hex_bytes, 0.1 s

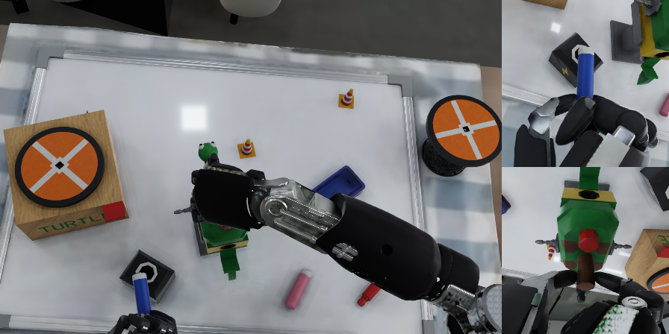R 17 716 260, -15 87 47, -95 0 -31, 17, tips 17 26 146, -1 66 139, -6 41 89, -15 37 86, -37 37 81. L -81 791 108, 19 77 61, 90 -38 20, 16, tips 40 26 134, 54 67 122, 45 47 85, 53 47 79, 68 35 63. Camera 881, 7 92 39, 100 -8 0

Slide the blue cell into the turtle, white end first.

800800800800800800FFF8008008008008008008008008008008008008008008007D38A883078E8077ADFFF800800800800800800800800800800800800800800800
